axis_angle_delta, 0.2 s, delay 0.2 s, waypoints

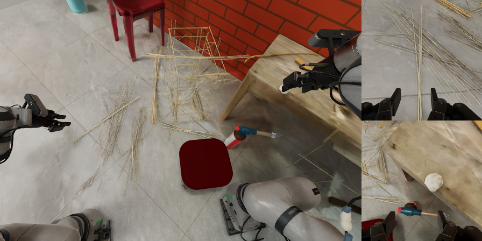R 325 -476 534, 29 -12 -95, -22 -98 5, 68. L 489 466 192, 32 -45 -83, -82 -57 -1, 51. Camera 66 -3 919, 43 -14 -89, -16 -98 8

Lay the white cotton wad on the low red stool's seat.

right position: 3.3 -4.4 0.0; rotation: 0.10 0.10 0.99 20.4; gripper: 6.8
left position: 0.0 0.0 0.0; rotation: -0.95 -0.20 0.24 0.6; gripper: 5.0
